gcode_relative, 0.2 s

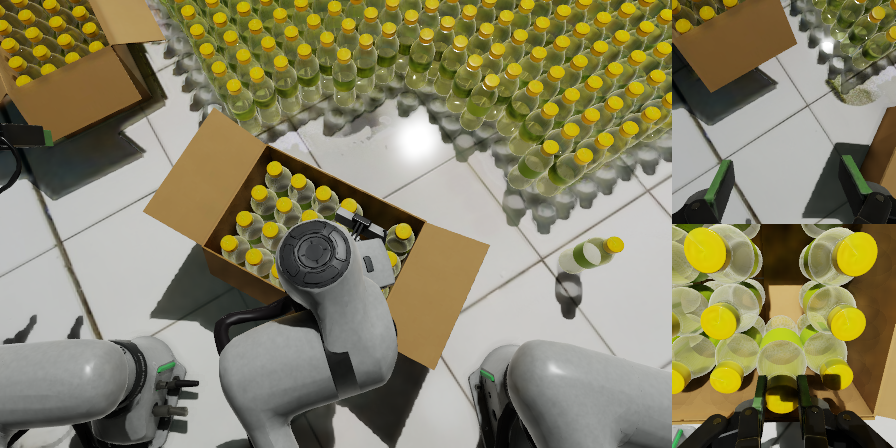R 140 -17 197, 0 -1 -100, -44 -90 1, 30. L 343 445 370, 44 -2 -90, 3 -100 4, 90. Camera 57 -47 925, 28 3 -96, 2 -100 -3

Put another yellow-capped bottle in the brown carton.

T1 G91 G1 X1.1 Y-0.2 Z-10.4 A0.0 B0.0 C0.0 S0.3
